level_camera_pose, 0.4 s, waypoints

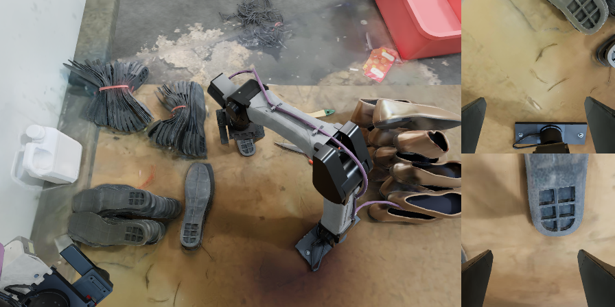R 31 745 299, -2 99 16, 99 -1 16, 76. L -271 524 -84, -29 89 34, 76 0 65, 87. Camera 821, 0 95 33, 100 0 0
R508686325498599516599499516076 L432631229471589534576500565087

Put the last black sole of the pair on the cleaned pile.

R512690334497598518598499522076
